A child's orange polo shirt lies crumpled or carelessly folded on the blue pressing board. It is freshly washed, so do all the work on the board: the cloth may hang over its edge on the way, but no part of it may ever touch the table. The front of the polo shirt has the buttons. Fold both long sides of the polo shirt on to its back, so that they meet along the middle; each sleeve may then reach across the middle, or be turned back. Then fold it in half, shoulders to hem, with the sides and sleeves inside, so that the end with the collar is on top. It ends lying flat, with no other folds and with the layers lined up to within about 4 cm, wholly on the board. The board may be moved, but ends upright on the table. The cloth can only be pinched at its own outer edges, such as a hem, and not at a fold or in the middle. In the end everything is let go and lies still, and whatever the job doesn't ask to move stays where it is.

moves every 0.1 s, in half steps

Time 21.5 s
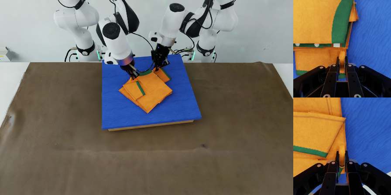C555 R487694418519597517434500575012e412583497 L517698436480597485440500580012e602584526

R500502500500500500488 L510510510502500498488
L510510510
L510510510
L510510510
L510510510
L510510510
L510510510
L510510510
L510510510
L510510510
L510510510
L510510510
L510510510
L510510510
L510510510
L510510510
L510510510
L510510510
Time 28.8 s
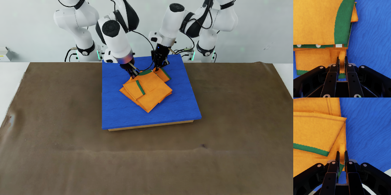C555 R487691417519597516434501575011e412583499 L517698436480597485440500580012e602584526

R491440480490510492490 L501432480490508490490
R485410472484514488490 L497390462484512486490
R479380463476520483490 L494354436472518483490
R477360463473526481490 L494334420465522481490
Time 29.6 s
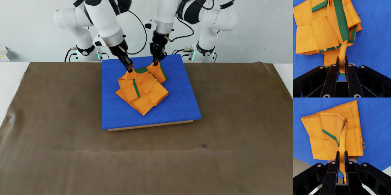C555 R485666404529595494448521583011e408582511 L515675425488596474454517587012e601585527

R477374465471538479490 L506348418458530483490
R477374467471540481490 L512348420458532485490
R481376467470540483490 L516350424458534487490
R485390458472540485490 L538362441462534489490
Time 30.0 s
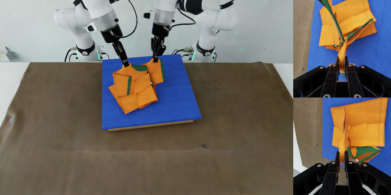C555 R482646395534589471471540587011e407583520 L514657412487591461473535590012e601585527

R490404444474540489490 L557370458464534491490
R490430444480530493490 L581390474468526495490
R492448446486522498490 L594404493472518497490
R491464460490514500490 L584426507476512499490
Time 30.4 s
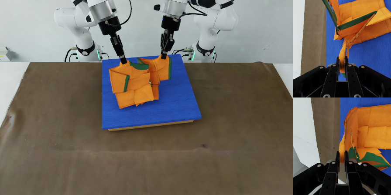C555 R481635387532584457486549586011e409584522 L523646406485587454486544589012e605585531

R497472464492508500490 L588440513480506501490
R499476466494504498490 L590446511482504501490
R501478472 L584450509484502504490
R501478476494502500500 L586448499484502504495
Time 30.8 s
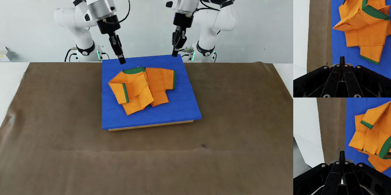C555 R481632383532583454488552585000e410583520 L535642405485586451488548587000e609587537

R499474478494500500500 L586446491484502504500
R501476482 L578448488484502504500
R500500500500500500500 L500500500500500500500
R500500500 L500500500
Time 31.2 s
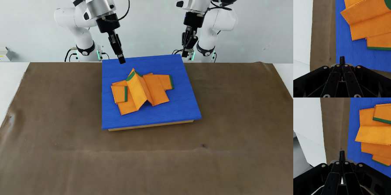C555 R481630381532582453488553584000e410583519 L543641402486585450489549587000e611588539

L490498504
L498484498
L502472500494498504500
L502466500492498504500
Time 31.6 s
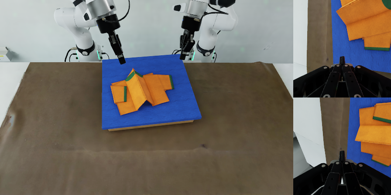C555 R481630381532582453488553584000e410583519 L542644402486587452490547588000e611587537

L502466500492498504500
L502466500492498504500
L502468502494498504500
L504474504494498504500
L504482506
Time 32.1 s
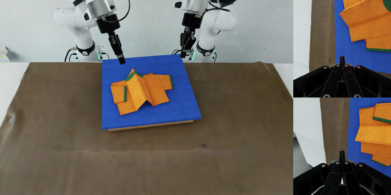C555 R481630381532582453488553584000e411583519 L542641402485586450489548587000e611587538

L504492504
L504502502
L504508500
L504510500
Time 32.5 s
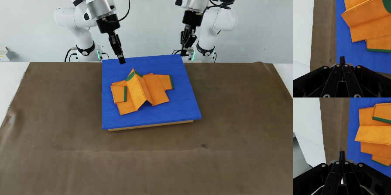C555 R481630381532582453488553584000e411583519 L542639402484585449488549586000e612588539

L504508500
L502506500
hold
hold
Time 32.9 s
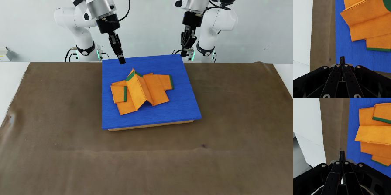C555 R481630381532582453488553584000e411583519 L542640402485585449488549586000e612588539

hold
hold
hold
R496512510502498500500 L492512508504498500500
R493526518506498502500 L482524515510496500500
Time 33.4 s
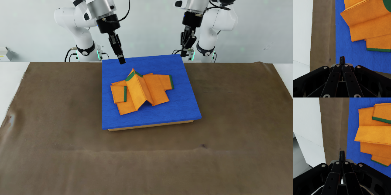C555 R481631381531583454488552585000e411583519 L542640403485585450487549586000e612588539

R489550532514496504514 L467546527518492503514
R485568544518494507509 L455564537524490503510
R483572548518492509508 L447570536526490503510
R483574549520490507504 L441576536530490505505
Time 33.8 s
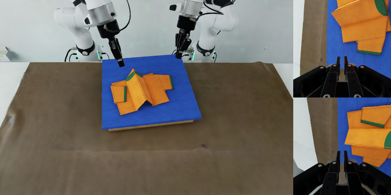C555 R479639386528588462485543589009e411583519 L538648408487589455483542589011e611587537

R484576554520488507506 L437578538532490507507
R486574554520488507507 L437576538532490507507
R486576554520486507506 L433576540534490507508
R486578556520486507506 L431574542534490507508
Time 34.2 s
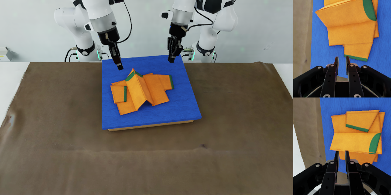C555 R476650393524593474480531593018e411583519 L531659414488593466477531592022e609586533

R488576554520486505506 L433570540534490509508
R488576552520486505507 L431570540534490509508
R490578552520486505506 L429570540536490509507
R491576550520486505506 L429568540534490507507
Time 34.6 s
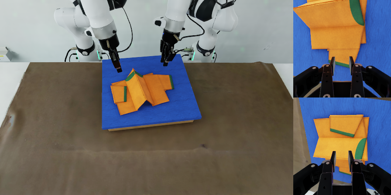C555 R473661401520597485475520595028e410583519 L525670420487597477471518594033e606584527

R493582550522486505506 L431572536532490507505
R493586550524486505506 L433576532530490507505
R495582546524486503506 L437570526528492509505
R499580536520488503505 L448556514522494509500
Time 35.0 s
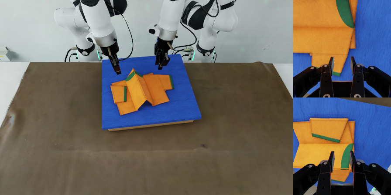C555 R470672408516599496471508595034e410583517 L519681425488598487467508594038e603584521

R503572528516488500500 L458542507516498508500
R505564522512490500500 L466528501512498508500
R505556518510490500500 L470520501510498506500
R508548514506490498500 L472516503508498506500
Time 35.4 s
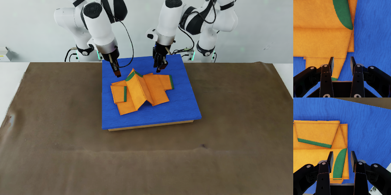C555 R469680411515599503470501595038e410583514 L518686425488599490466506594038e601583517

R508538510504490498500 L472514503508498506500
R510534506502492498500 L474510503508500506500
R512534502500492498500 L476508503508500506500
R512534500498494496500 L478506503508500506500
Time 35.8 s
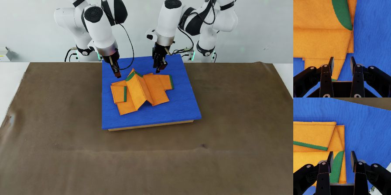C555 R468683413514599506469499595038e411582513 L517686425487599490466505594038e601583516

R512536498498494496500 L478506503508500506500
R512538496498494496500 L478506503508500506500
R514532496498492496500 L480504501506500506500
R514526496498492496500 L484502498
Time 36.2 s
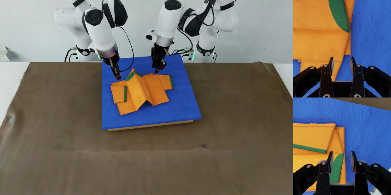C555 R468685413514599506469499595038e411582512 L515687427485599492465502593038e600583516

R514520496498492496500 L490498494
R514518496498494496500 L496496492
R514516496498494496500 L500496494
R512516498498494496500
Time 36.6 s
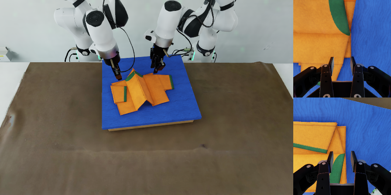C555 R469687413514599505467500594038e411582511 L514687426484598493465501594038e600584514

R508510500
R502506500 L502500504
L502500504
L504500502
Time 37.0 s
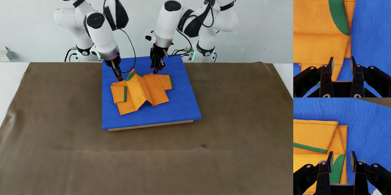C555 R470688412515599505465500594038e410582510 L514687426484598493466501594038e600584514

L504500502
L504500502
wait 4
R500512500 L502516502
R500522500 L504530502502500498500
R500530500 L504542504
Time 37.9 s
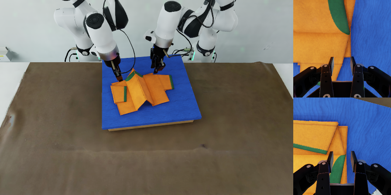C555 R470689412516599505466501594038e410582510 L514688426485599494465501594038e599584514

R502530502 L502544502
R504530500 L500542500
R504528498 L500538498
R506528498 L500534498
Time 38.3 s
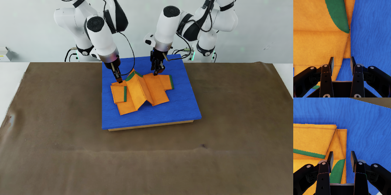C555 R469693413515599505466501594038e410582509 L514693427485599495466499594038e598584512

R506524498 L500530496
R506524498 L500528496
R506524498 L500528496
R506522500 L502528496
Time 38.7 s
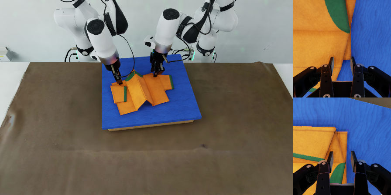C555 R469696413516599505466501594038e411582507 L514696427485599496465499594038e598584510

R508518500 L502522498
R508512500 L502518498
R508508498 L502514498
R508506498 L500512496
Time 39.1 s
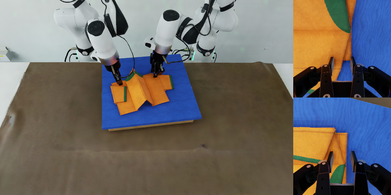C555 R469697413516599505466501594038e411582506 L514697427485599496465499594038e597584510

R508506498 L502512496
R506506498 L502512496
R504506498 L502512498
R504506498 L504510500
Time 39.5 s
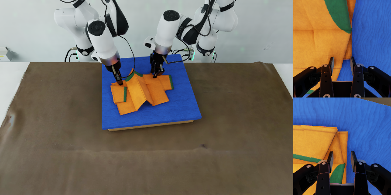C555 R469697413516599504466501594038e411582506 L514697426484599494465500594038e597584510

R502506498 L504508500
R502504498 L504506500
R502504500 L504504500
R500504500 L504504500
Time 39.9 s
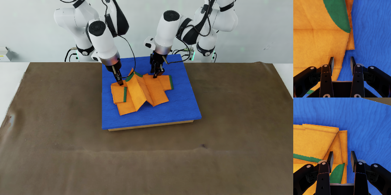C555 R470697413515599504466501594038e411582506 L514698426484599494465500594038e597584510

R500504500 L504504500
R500504500 L502504500
R500504500 L502504500
R498504500 L502504502
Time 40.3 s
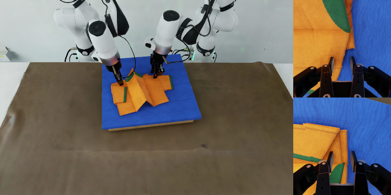C555 R470697412516599504465501594038e411582506 L514698426485599494466501594038e597584510

R498504500 L502504502
R498504500 L500504502
R498504500 L500504502
R498504500 L500504502
R498504500 L500504502
R498498500 L500492502
R498492500 L500482502
R496492500 L500482502
R496492502 L500482502
R496492502 L500482502
R496492502 L500482502
R496492502 L500482500
R496492502 L500482498
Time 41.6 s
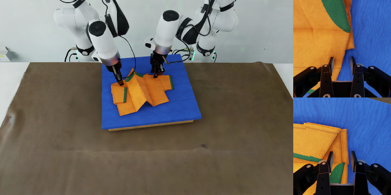C555 R470697412516599505465501594038e411582506 L515698427486599495466500594038e597584510

R496494502 L498484496
R496494502 L498484496
R496494502 L498486496
R496494500 L500490498
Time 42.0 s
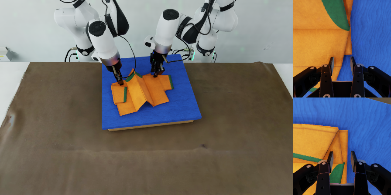C555 R470697413516599505465501594038e411582506 L514696426486599494466500594038e598584510

R498494500 L500494498
R498496500
R498496500
hold
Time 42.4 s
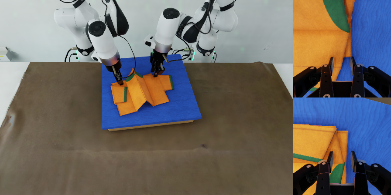C555 R470696413516599506466500594038e411582506 L514695426485599494465501594038e598584511

hold
hold
hold
hold
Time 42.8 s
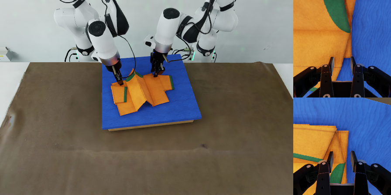C555 R470696412516599506466500594038e411582506 L515695426485599494465501594038e598584511

hold
hold
hold
hold
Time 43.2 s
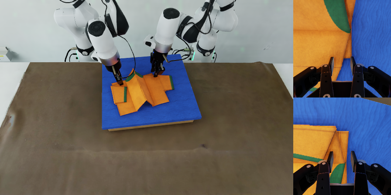C555 R470696412516599505466500594038e411582506 L515695426485599494465501594038e598584511

hold
L500506502
L500508502
L500508502
L500508502
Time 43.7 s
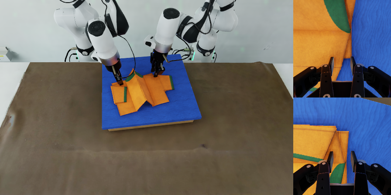C555 R470696412516599505466500594038e411582506 L515695426485599494465501594038e598584511

L500508502
L500508502
L498506502
L498506500
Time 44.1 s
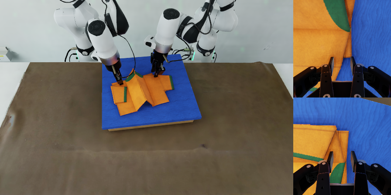C555 R470696412516599505466501594038e411582506 L515696426486599494465501594038e598584511

L496504498
L496502498
L494502498
L496500498
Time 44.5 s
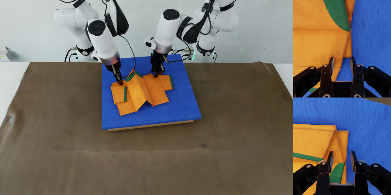C555 R470696412516599505466500594038e411582506 L515696426486599494465501594038e598584511

hold
hold
hold
R500500498500502500462 L498500502500502500462
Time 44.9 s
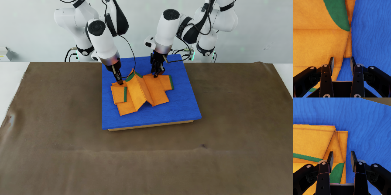C555 R470696413515599505466500594038e411582506 L515696426485599494465501594038e598584510

R500500498500502500462 L498500502500502500462
R502500498500502500463 L498500500500502500463
R502500498500500500479 L500500500500502500480
R502500498500500500488 L500500500500500500488
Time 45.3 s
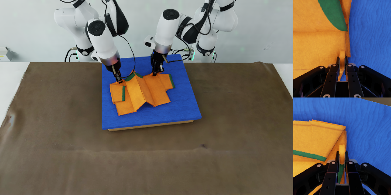C555 R470696413515599505466500594012e411582506 L514696426485599494466501594012e598584510

R502500498500500500488 L500500498500500500488
R502500498500500500488 L500500498500500500488
L500500498
L500500498
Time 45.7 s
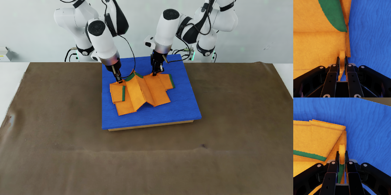C555 R470696413515599505466500594012e411582506 L514696426485599494466501594012e598584510

hold
hold
L500498500
L500498500
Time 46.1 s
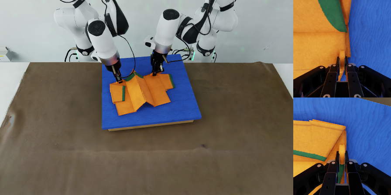C555 R470696413515599505466500594012e411582506 L514697426485599494466501594012e598584510

hold
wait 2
R502494498 L504492500
R502490498 L508488500
R500476496498500500490 L518472503
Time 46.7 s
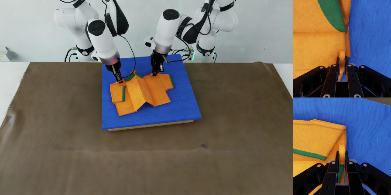C555 R470695412516599505466501594012e411582506 L515696426485599494466501594012e598584511

R498466496 L526458505498500498490
R496456494496502500490 L536446509496500498490
R494452494 L544440513494502498490
R490450494494504500490 L550438513494502496490
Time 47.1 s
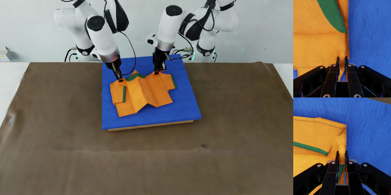C555 R471690410517599503466503594012e411582508 L517691425486599492467502594012e600584514

R490450492494504500490 L554442516494502496490
R490452492494504500490 L558448516492502496490
R490452492494504498490 L560452516492502496490
R490462496 L556462516492500496490
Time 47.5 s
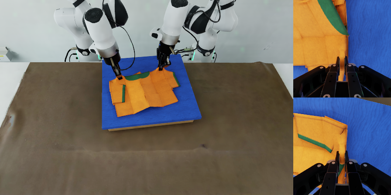C555 R471683408518598498467508594012e410582512 L522684425486598490468505595012e603584521

R490470498 L550470515494500496490
R492482502 L538482515496500496490
R494490504 L530490513
R494494504 L526494513
